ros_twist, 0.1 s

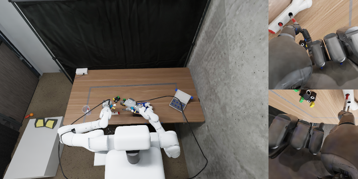R 418 99 151, 19 48 -86, -87 -32 -37, 41, tips -65 -137 234, -62 -188 234, -30 -144 134, -9 -147 131, 10 -154 123. L 410 233 123, -6 27 -96, 96 27 2, 5, tips -55 160 219, -55 175 221, -30 153 127, -9 155 123, 10 161 115. Camera -190 -2 1392, 54 -2 -84, -5 -100 -1

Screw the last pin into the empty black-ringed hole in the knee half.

right_twist: {linear: {x: -0.002, y: 0.058, z: -0.076}, angular: {x: 0.22, y: 0.58, z: -0.40}}
right_gripper: {position: 0.044}
right_thumb: {thumb_x: 0.000, thumb_y: 0.000, thumb_z: 0.000}
right_index: {index_x: 0.000, index_y: 0.000, index_z: 0.000}
right_middle: {middle_x: 0.000, middle_y: 0.000, middle_z: 0.000}
right_ring: {ring_x: 0.000, ring_y: 0.000, ring_z: 0.000}
right_little: {little_x: 0.000, little_y: 0.000, little_z: 0.000}
left_twist: {linear: {x: 0.000, y: 0.000, z: 0.000}, angular: {x: 0.00, y: 0.00, z: 0.00}}
left_gripper: {position: 0.000}
left_thumb: {thumb_x: 0.000, thumb_y: 0.000, thumb_z: 0.000}
left_index: {index_x: 0.000, index_y: 0.000, index_z: 0.000}
left_middle: {middle_x: 0.000, middle_y: 0.000, middle_z: 0.000}
left_ring: {ring_x: 0.000, ring_y: 0.000, ring_z: 0.000}
left_little: {little_x: 0.000, little_y: 0.000, little_z: 0.000}
